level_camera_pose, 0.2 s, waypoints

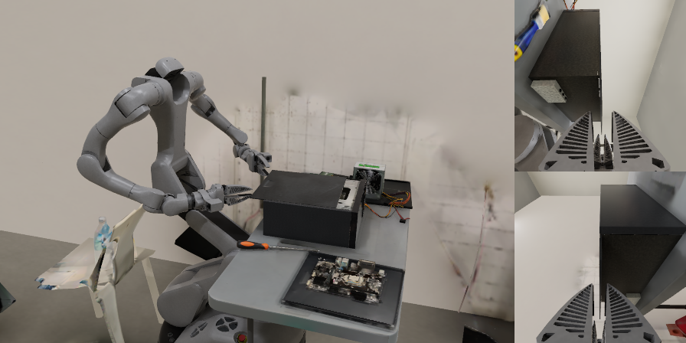R -36 730 1749, 92 0 40, 0 100 0, 20. L 47 731 2017, 38 0 -92, 0 -100 0, 33. Camera 884, 0 34 94, 100 0 0
R491683687592500540500600500020 L512683754538500408500400500033

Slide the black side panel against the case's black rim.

R491683688592500540500600500012 L511682754538500408500400500026
